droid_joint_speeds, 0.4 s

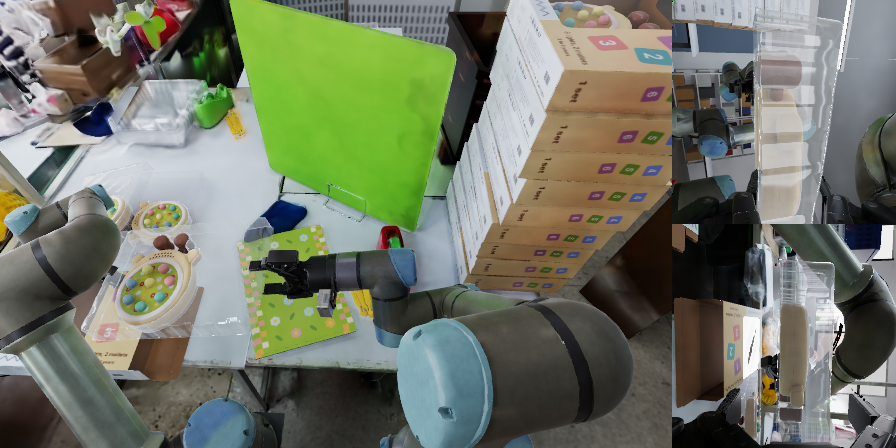R joints 103 -86 142 -197 -16 53, 270 214 312, -1 99 -16, 0 16 99, 88. L joints 132 -40 67 -7 -115 285, 293 542 261, -34 -89 32, 2 33 94, 42. Camera -131 14 997, 62 5 -78, 5 -100 -2

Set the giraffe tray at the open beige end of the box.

[0.03, 0.04, -0.02, -0.09, -0.03, 0.07, 0.00, 0.00, 0.00, 0.00, 0.00, 0.00, 0.00, 0.94]
